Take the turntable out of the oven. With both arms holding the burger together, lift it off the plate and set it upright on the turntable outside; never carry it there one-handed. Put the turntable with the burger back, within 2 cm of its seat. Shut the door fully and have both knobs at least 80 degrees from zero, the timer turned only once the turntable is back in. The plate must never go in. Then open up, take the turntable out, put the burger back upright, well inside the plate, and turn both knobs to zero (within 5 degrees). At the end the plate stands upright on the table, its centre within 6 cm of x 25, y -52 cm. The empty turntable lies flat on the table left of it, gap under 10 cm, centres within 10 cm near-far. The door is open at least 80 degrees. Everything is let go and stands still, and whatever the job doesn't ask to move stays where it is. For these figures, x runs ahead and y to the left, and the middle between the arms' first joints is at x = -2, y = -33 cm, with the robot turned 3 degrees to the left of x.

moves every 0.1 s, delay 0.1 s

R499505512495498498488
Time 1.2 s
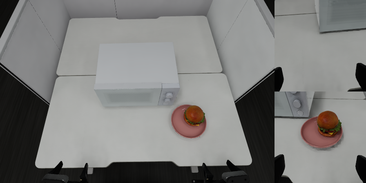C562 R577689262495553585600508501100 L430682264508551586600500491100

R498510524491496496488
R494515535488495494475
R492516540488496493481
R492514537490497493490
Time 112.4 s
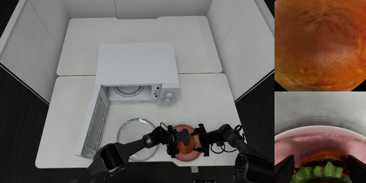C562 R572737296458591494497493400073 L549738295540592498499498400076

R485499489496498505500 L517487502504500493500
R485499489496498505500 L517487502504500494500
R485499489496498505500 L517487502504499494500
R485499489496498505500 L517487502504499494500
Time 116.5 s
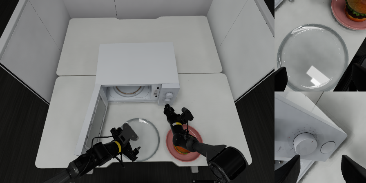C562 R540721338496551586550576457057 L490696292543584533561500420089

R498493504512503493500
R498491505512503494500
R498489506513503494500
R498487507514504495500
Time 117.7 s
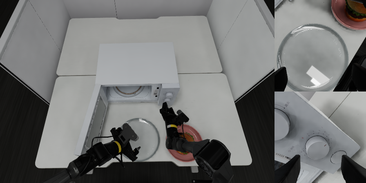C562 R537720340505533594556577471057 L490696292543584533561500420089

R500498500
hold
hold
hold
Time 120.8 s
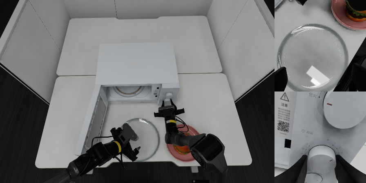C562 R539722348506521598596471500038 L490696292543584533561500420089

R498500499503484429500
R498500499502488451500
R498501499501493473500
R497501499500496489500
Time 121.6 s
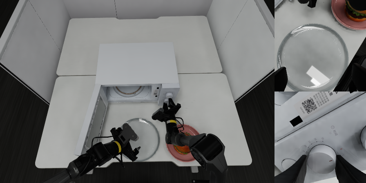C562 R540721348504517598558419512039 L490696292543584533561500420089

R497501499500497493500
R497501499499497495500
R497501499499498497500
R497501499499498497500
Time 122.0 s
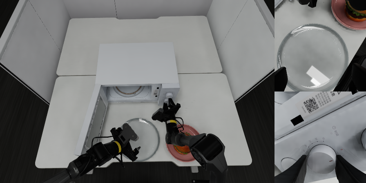C562 R540721348503517598555417513039 L490696292543584533561500420089

R497501499499498497514
R497501499499498497514
R497500499500499500510
R499497501501501504500
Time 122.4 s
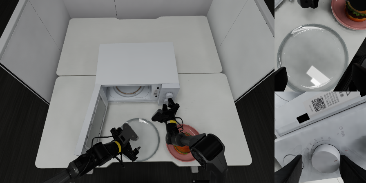C562 R540722348502519598549414516052 L490696292543584533561500420089

R500496501501501504500
R500496501501501504500
R501494489501501503500
R502492476
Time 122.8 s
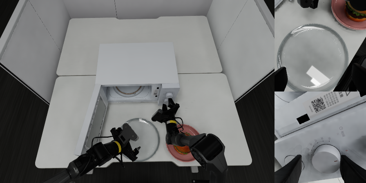C562 R540722348501519598550415516053 L490696292543584533561500420089

R502478473502502507500
R504468475502504512500
R506457485503506519500
R507453491503506522500
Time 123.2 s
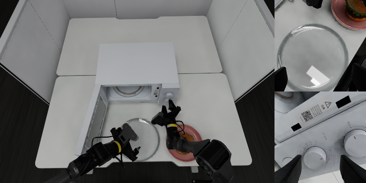C562 R538713341500514599557419511053 L490696292543584533561500420089

R505469501502504517500
R504485508501503511500
R502496512501502507500
R503501509500502504500
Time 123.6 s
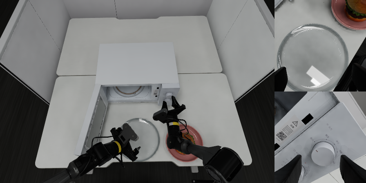C562 R539701342502508600571430504053 L490696292543584533561500420089

R502505508
R502508507
R502508508499501500500
R502509509
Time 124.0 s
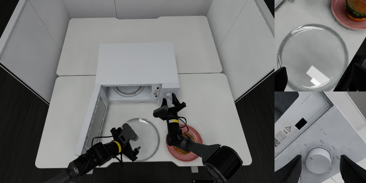C562 R539700345503506600573432502053 L490696292543584533561500420089

R502509509
R502509508499501499500
R502509505
R502509502
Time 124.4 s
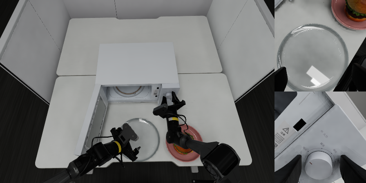C562 R539701348503505600573432501053 L490696292543584533561500420089

R503507501499501500481
R503506500499501500481
R503506500499501500490
R504505500
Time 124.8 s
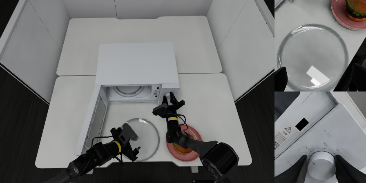C562 R538702348502506600573432502038 L490696292543584533561500420089

R503505500
R503504500
R503504500498503522506
R503504500497504545500
R503504500496506563500
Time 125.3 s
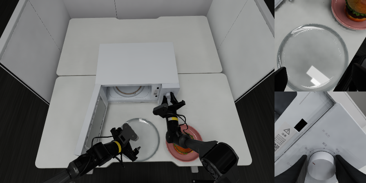C562 R538702348503505600580440501038 L490696292543584533561500420089

R502505500495506569500
R501505500495506570500
R500506499495506570500
R498506499495505570500
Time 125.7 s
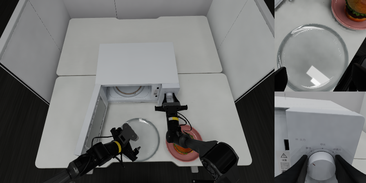C562 R538702349506509599599511493038 L490696292543584533561500420089

R498505499495505571500
R497505499496503549500
R496505499496501526500
R496504499497500508500
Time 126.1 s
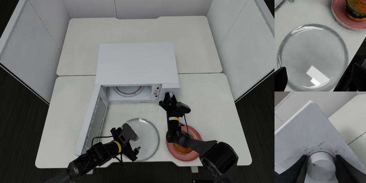C562 R539702349507512599570570486038 L490696292543584533561500420089

R495504499497499502500
R495504499497499501500
R495504499497499500500
R495504499
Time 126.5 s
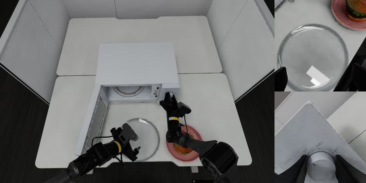C562 R539702349507513599567573486038 L490696292543584533561500420089

R496504499
R496503499
R496502499
R496502499499498495500
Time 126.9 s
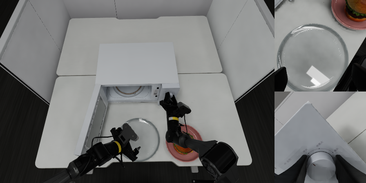C562 R539702349508513599567573485038 L490696292543584533561500420089

R496502499499498490500
R497502499499498490500
R497502499499498491500
R496503499499498493500
R496503499499498496500
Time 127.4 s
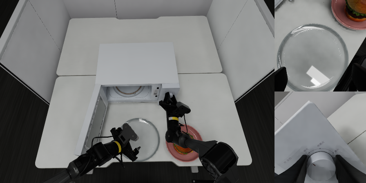C562 R539702349508513599570570485038 L490696292543584533561500420089

R496503499499498496500
R496503499498498496500
R497503499499498496500
R497502499499498497500
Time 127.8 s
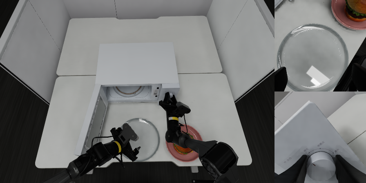C562 R539702349508513599570569485038 L490696292543584533561500420089

R497502499499498497517
R497502499499498497517
R498500500500499499511
R501495501503501501500
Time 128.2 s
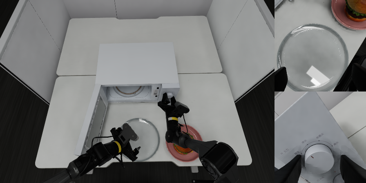C562 R537704348506518598574565484054 L490696292543584533561500420089

R504492501504502503500
R504492501504502503500
R504492491503502502500
R504493480
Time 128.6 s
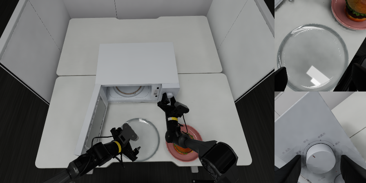C562 R537704348506516599573566485054 L490696292543584533561500420089

R503484471
R505473467
R506469472
R506472477
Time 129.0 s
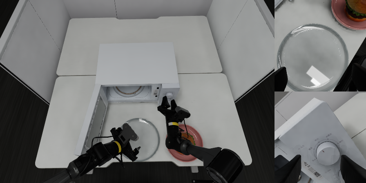C562 R536697340505514599573567487054 L490696292543584533561500420089

R505485486
R504496493
R503503497
R503505497
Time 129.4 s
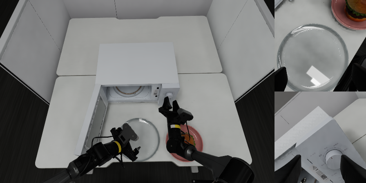C562 R536691336506512599573567487054 L490696292543584533561500420089

R503504497
R503504498
R502502498
hold
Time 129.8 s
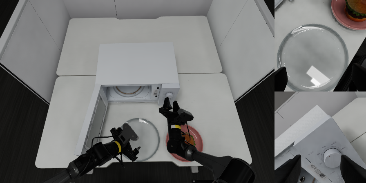C562 R537692336506514599573567486054 L490696292543584533561500420089

hold
hold
hold
hold
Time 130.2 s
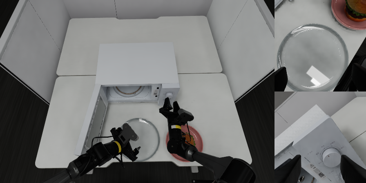C562 R537692335507515599573567485054 L490696292543584533561500420089

hold
hold
hold
hold
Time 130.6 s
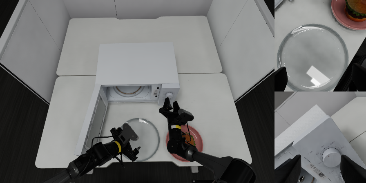C562 R537692335507515599573567485054 L490696292543584533561500420089

hold
hold
hold
hold
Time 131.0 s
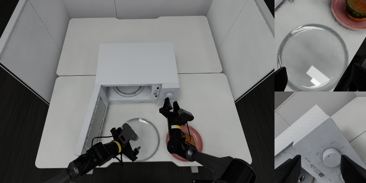C562 R537692335507515599573567485054 L490696292543584533561500420089

hold
hold
hold
hold
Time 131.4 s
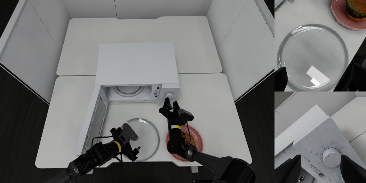C562 R537692335507515599573567485054 L490696292543584533561500420089

done
